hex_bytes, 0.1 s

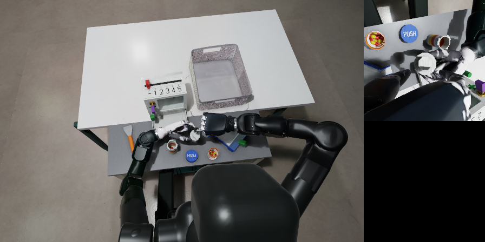R 66 822 308, -41 91 -2, -91 -41 7, 46, tips -15 75 175, -17 141 184, -23 96 122, -42 99 120, -60 102 115. L 36 879 320, 85 -5 -52, 50 -22 84, 40, tips -4 93 170, -6 150 180, 4 105 117, 24 109 118, 42 111 116. Camera 1043, -2 91 40, 100 2 0

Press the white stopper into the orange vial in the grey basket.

800800800800800800731800800800800800800800800800800800800800800800800800800800800800FFF800800800800800800800800800800800800800800800
